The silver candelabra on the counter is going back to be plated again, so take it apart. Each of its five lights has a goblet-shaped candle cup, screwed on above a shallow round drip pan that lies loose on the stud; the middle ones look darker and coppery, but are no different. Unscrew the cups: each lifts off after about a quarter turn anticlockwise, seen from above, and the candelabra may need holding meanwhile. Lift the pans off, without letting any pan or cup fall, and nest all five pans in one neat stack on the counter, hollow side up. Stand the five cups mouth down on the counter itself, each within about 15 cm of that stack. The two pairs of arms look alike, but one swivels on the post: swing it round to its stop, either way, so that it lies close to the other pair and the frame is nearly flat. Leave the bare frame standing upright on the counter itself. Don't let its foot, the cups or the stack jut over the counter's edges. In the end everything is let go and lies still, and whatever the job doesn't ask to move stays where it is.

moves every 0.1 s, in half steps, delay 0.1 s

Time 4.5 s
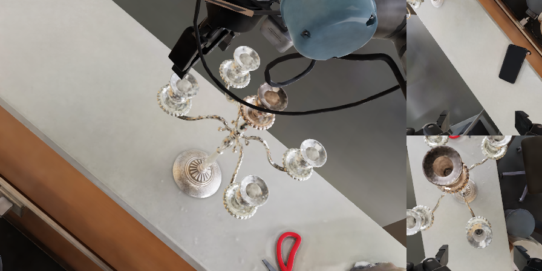C557 R548636352500600500430500428088 L448619387546579540419556482087

L724550537452474432500
L724554525446476434500
L719560511442480436500
L714566496438484440500
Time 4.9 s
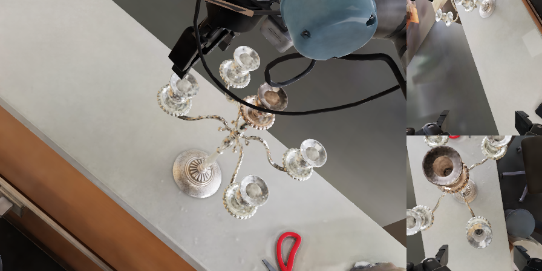C557 R548636352500600500430500428088 L475625392564570532441571462087

L705570483434486441500
L695574467431490446500
L682578455428492450500
L669582443428496454500
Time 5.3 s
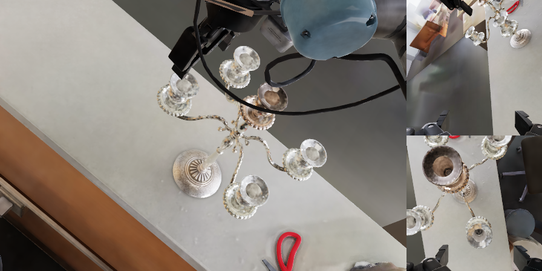C557 R548636352500600500430500428088 L500633391578559519462570439087

L654584431427500458500
L640586423427502463500
L624588414429506469500
L607588410430508472500
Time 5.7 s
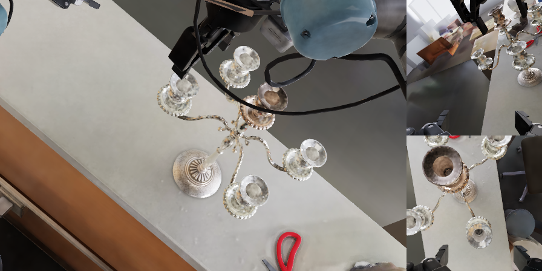C557 R548636352500600500430500428088 L521644383589546501475551418087

L593588406432510478500
L578584405436512483500
L566582406439512486500
L554576408445514488500
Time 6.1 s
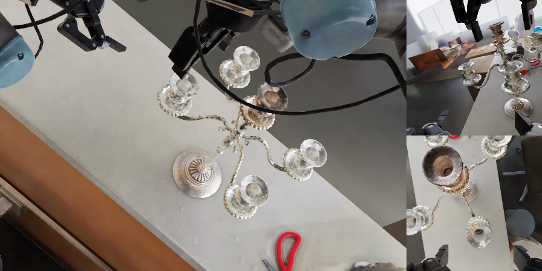C557 R548636352500600500430500428088 L531653373592537488476532408087

L543572414450514491500
L532564420456512495500
L523558430463512497500
L517548441468510499500
